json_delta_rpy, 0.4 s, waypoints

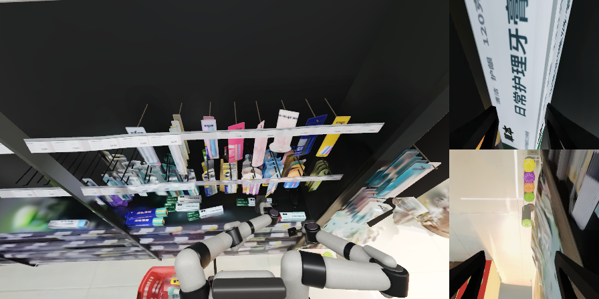R 261 -399 120, -3 -31 -95, 100 -3 -2, 67. L 505 -148 48, 56 18 -81, -82 5 -56, 42. Camera -48 44 1211, 66 0 -75, -3 -100 -3

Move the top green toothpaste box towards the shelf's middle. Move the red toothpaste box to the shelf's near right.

{"right": {"position": {"x": 4.9, "y": 1.0, "z": 2.0}, "rotation": {"roll": -0.1, "pitch": -1.0, "yaw": 0.3}, "grip": 0.76}, "left": {"position": {"x": -1.3, "y": -6.5, "z": -6.4}, "rotation": {"roll": -0.3, "pitch": 0.1, "yaw": -0.5}, "grip": 0.84}}
